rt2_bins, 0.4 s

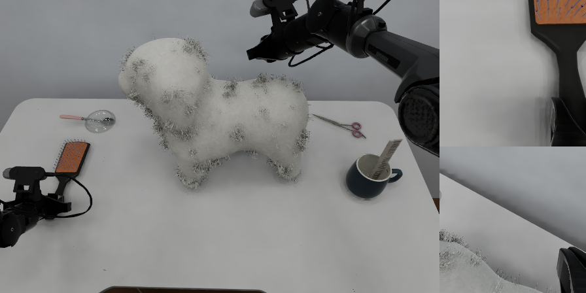R 601 -66 281, 58 47 -66, 55 -83 -10, 0. L 366 432 16, 63 1 -78, 0 -100 -1, 24. Camera -2 4 708, 62 2 -79, 2 -100 -1

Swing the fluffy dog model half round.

0 142 114 100 156 151 118 255 129 128 129 128 127 128 140
